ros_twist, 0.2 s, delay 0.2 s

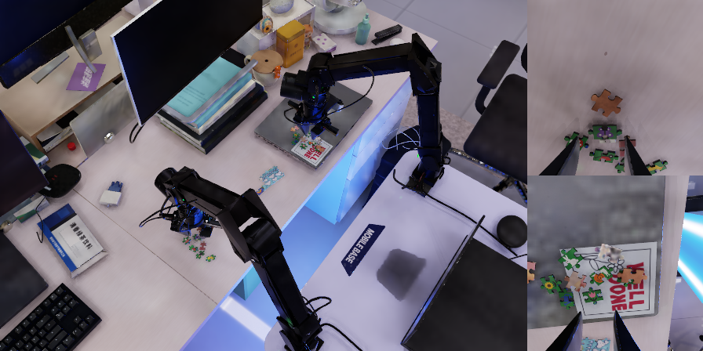R 317 -170 74, -2 1 -100, -100 7 2, 22. L 383 248 24, 0 1 -100, -89 -45 0, 34. Camera -120 610 1219, 33 -43 -84, -79 -61 0

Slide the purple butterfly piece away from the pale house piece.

right_twist: {linear: {x: -0.005, y: -0.020, z: -0.015}, angular: {x: -0.05, y: -0.01, z: -1.22}}
right_gripper: {position: 0.022}
left_twist: {linear: {x: 0.000, y: 0.000, z: 0.000}, angular: {x: 0.00, y: 0.00, z: 0.00}}
left_gripper: {position: 0.035}
